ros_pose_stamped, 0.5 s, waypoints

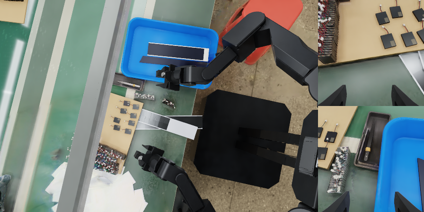R 521 -177 130, 73 13 -67, 17 -99 -1, 45. L 529 142 113, 67 -18 -72, -26 -97 0, 45. Camera 481 -10 1133, 2 -5 -100, -98 -21 0
right_pose: {position: {x: 0.5208, y: -0.1769, z: 0.1297}, orientation: {x: -0.912, y: -0.076, z: -0.401, w: 0.039}}
right_gripper: {position: 0.0447}
left_pose: {position: {x: 0.5288, y: 0.1420, z: 0.1132}, orientation: {x: 0.920, y: -0.121, z: 0.369, w: 0.051}}
left_gripper: {position: 0.0446}

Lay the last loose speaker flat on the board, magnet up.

right_pose: {position: {x: 0.5207, y: -0.1768, z: 0.1295}, orientation: {x: -0.912, y: -0.076, z: -0.401, w: 0.039}}
right_gripper: {position: 0.0452}
left_pose: {position: {x: 0.5290, y: 0.1406, z: 0.1181}, orientation: {x: 0.918, y: -0.122, z: 0.374, w: 0.051}}
left_gripper: {position: 0.0455}
